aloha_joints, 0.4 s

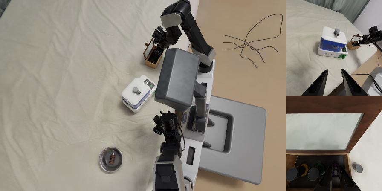R joints -19 112 -18 -44 7 -2, 276 -416 55, 35 -8 -93, -22 -98 0, 11. L joints -71 91 -27 -25 24 -34, 165 42 214, 38 -54 -75, -43 -82 37, 30. Camera 207 206 1051, 7 -28 -96, -97 -26 0
[-1.245, 1.591, -0.467, -0.430, 0.419, -0.588, 0.32, -0.326, 1.958, -0.317, -0.760, 0.126, -0.033, 0.12]

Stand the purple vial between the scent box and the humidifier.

[-1.245, 1.591, -0.467, -0.430, 0.419, -0.588, 0.32, -0.337, 1.881, -0.331, -0.669, 0.132, -0.041, 0.00]
